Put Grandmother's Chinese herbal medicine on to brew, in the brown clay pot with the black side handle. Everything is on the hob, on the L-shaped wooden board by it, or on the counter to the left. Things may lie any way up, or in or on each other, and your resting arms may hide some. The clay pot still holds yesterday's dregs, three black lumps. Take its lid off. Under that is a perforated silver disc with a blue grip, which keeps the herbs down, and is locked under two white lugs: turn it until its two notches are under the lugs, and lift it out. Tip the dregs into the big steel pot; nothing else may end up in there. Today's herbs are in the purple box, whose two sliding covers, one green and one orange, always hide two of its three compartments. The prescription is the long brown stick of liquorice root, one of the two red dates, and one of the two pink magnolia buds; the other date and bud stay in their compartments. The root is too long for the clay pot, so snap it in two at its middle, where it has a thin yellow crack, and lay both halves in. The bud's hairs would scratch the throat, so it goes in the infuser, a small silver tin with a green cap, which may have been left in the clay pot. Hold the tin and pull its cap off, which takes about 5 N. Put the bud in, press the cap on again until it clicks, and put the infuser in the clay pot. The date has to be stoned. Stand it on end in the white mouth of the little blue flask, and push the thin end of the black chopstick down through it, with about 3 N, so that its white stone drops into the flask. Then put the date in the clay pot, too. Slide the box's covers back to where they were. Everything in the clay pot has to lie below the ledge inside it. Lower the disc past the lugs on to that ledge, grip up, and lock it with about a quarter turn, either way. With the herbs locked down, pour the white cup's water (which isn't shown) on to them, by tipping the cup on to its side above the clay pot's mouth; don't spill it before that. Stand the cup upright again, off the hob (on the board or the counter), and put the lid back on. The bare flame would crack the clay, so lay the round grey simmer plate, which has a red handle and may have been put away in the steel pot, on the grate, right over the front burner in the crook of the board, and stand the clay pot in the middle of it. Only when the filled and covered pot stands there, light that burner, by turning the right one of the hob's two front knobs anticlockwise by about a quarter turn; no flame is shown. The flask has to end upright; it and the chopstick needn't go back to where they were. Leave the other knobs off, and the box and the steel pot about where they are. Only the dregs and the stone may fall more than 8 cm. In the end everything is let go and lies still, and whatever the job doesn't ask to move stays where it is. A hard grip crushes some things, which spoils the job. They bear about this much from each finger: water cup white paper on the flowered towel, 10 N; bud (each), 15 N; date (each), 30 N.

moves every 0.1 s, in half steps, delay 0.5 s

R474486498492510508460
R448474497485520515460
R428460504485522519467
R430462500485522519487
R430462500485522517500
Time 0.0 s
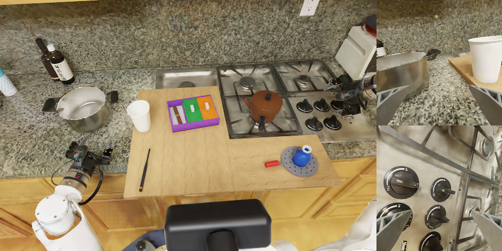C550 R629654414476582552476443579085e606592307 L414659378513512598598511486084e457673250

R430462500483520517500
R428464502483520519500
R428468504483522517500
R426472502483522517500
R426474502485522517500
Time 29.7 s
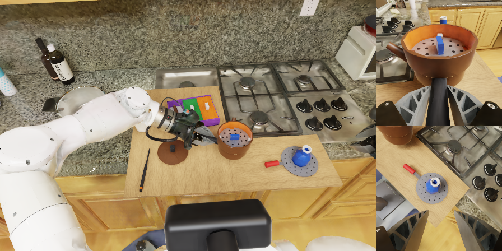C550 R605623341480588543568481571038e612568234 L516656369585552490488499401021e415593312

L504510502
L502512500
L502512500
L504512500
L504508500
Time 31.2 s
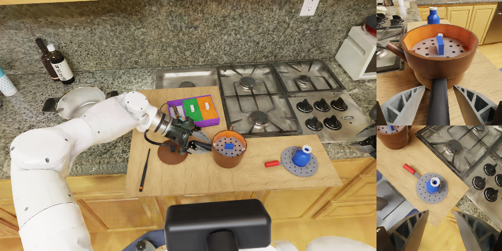C550 R605623341480588543568481571038e612568234 L513664368584551482479499402042e418598315

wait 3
L472484506
L445466511
L447458515502494506500
L467458508503492512500
L500458494505492522483
L523460487504490530483
L539460478506490532490
L541466478506490534500
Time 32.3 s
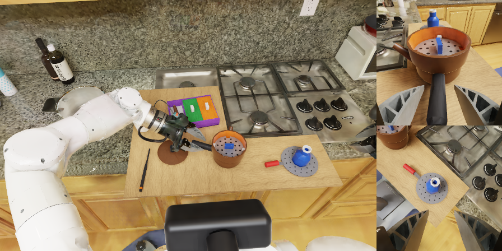C550 R605623341480588543568481571038e612568234 L505659369583553483481498402043e416594313

L533476480504494526500
L523484487505496516500
L514492493503496510500
L514490493502498508500
L514492493500498508500
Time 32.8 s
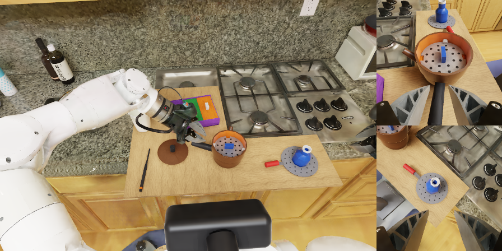C550 R605623341480588543568481571038e612568234 L510650367568573493492498400027e415580309

L514490495502498508500
L512492495502498508500
L510492495502498506500
L506496496
hold
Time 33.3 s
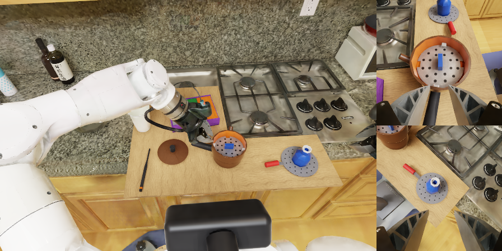C550 R605623341480588543568481571038e612568234 L514647365560580497496499400026e419573308

hold
hold
L522510501
L542522502
L548530499498502500500
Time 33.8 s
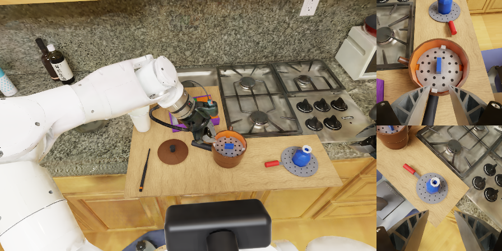C550 R605623341480588543568481571038e612568234 L516646364556583499498500400026e422570309

L540528500
L528520500
L518520499
L514520501
L512520499
L512516499
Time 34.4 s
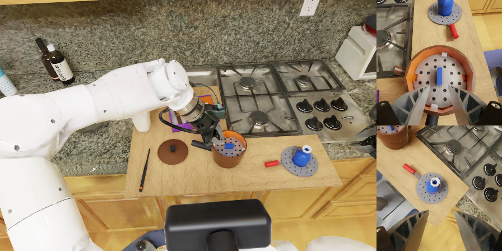C550 R605623341480588543568481571038e612568234 L523650365556583499497500400026e426572312

L508512498
L508512500
L508512500
L508514498
L506512500
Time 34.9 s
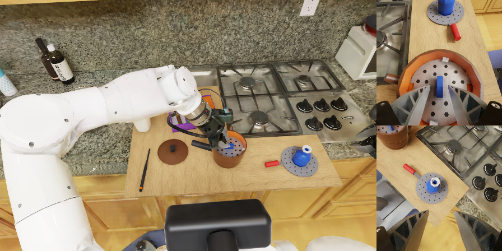C550 R605623341480588543568481571038e612568234 L528654365555583499497500400026e430574314

L504508500
hold
L500502500500502500474
L500502500500502500474
L498502500500500500488
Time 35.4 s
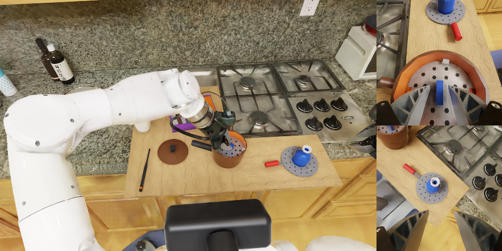C550 R605623341480588543568481571038e612568234 L530657364556583498497500400026e431575315

L498502500500500500493
L498502500500500500493
L498502500500500500493
hold
hold
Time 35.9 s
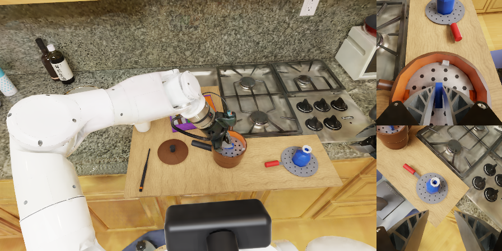C550 R605623341480588543568481571038e612568234 L530657365556583498496500400008e431575315

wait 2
L500500500500484500493
L500500498500470500493
L498500494500466500492
L500500494500464500493
L502500494498464500493
L502500494498464500493
L502500494498464500492
L502500494498466500492
L502500494500466500492e514482499
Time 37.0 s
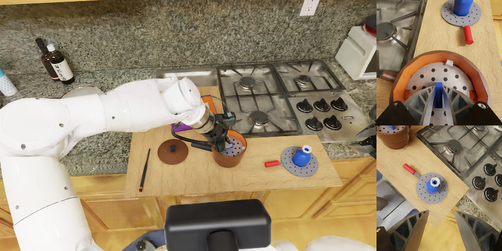C550 R605623341480588543568481571038e612568234 L530657365555583511519501402009e427576314

L502500494500464500492e520476501
L500500492498464502492
L502500494498464502492
L502500494500464502493
L500500494500464500493
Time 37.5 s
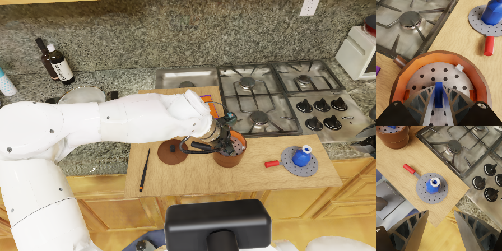C550 R605623341480588543568481571038e612568234 L530657366549582529551500414009e425576313

L502500494500466500492
L504500494498466500493
L504500492498464500493
L502500494498464502493
L504500494498464502493e545520519
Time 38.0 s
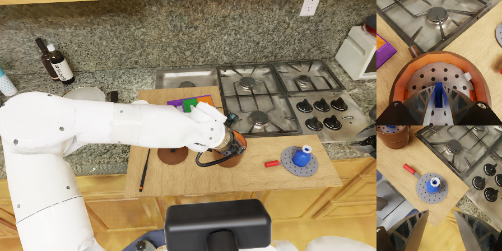C550 R605623341480588543568481571038e612568234 L529657367535583544578500438009e432572314

L502500496500464500493e543528521
L508500494498480498493
L508500494
L504500496
L504500494
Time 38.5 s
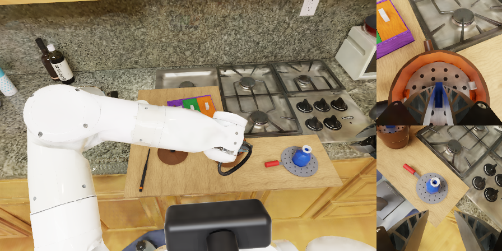C550 R605623341480588543568481571038e612568234 L529657367518583553595500468009e442570317

L504500494
L504500496
L502500496
L502500496
L502500496
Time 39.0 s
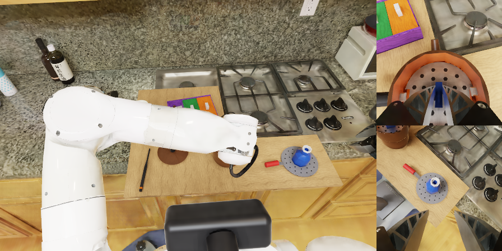C550 R605623341480588543568481571038e612568234 L529657367511583555598500480009e447573319

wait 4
L500498500
L498498502
L498498502500496500492
L498498502500492500493e506514506
L498498502502488500493e510516509
L500498504502488500492
L500498504
L498498504
L498498504
L498498506
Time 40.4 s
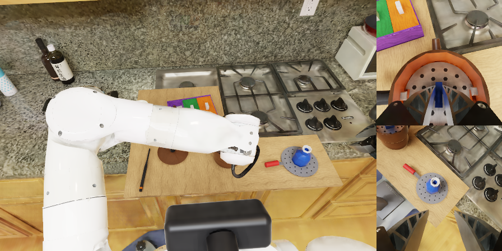C550 R605623341480588543568481571038e612568234 L529657366509583555599500485009e448575320

L498498504
L498498504
L498498504
hold
L500498502500496500493
L500500500500492500492
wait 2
L500496500
L500494498
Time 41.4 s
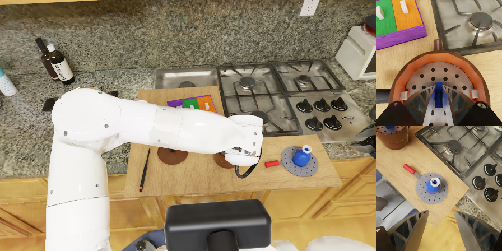C550 R605623341480588543568481571038e612568234 L529657366507583556599500488009e449575320

L500490500
L500488500
L500490502
L500494502
hold
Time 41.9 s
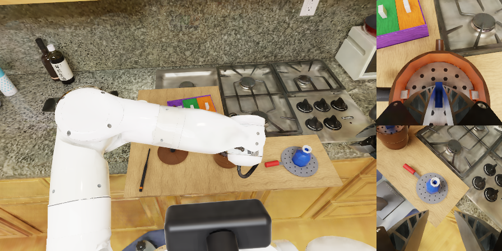C550 R605623341480588543568481571038e612568234 L529657366505583556600500490009e451575321

hold
hold
hold
hold
hold
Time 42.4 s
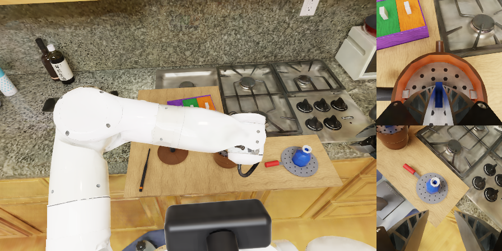C550 R605623341480588543568481571038e612568234 L529656366505583556600500490009e450575320

L498470500
L496440500
L471444508
L443466511500496498492
L456488505
L456500505
L442506507
L425508512500496500493
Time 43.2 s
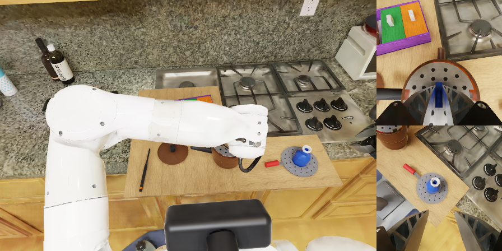C550 R605623341480588543568481571038e612568234 L527648366505583556600501490009e448572319

L454508505
L454508505
L439508508
L425508512500496500492
L456508505
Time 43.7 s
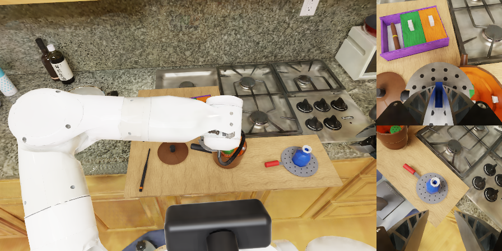C550 R605623341480588543568481571038e612568234 L513646368504583555600500493009e435572316

L456508505
L440508506
L423510509500496500493
L454508505
L456508505
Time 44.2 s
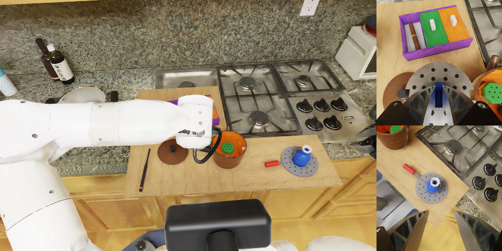C550 R605623341480588543568481571038e612568234 L499647370503583556600500495009e423573311

L442510507500498500492
L425514510
L456510503
L456512503
L444518507500498500493
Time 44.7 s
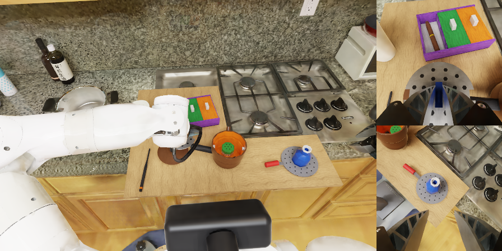C550 R605623341480588543568481571038e612568234 L485648372503583556600500495009e411576304

L425522510
L458518502
L458520502498498500492
L446526505498498500493
L428532506
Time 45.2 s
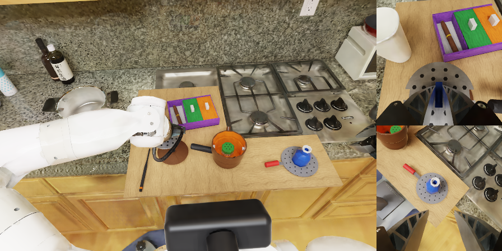C550 R605623341480588543568481571038e612568234 L472650374502583556600500497009e403580297

L456522501
L456520501
L446526505498498500492
L427532508498494500492
L456522503
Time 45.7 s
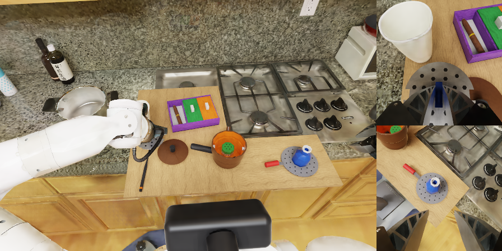C550 R605623341480588543568481571038e612568234 L456655377501583556600500499009e396585288

L456522501
L446526505498498500493
L428534506
L456522501
L456522501
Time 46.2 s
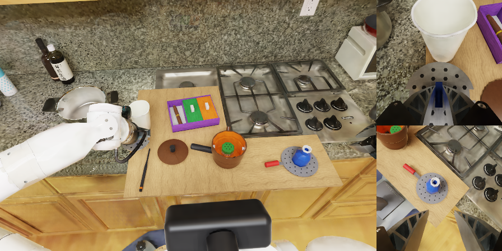C550 R605623341480588543568481571038e612568234 L444659378500583556600500501009e391589281

L446526505500498500492
L432532504
L456524499
L468526500
L474530500498498500492
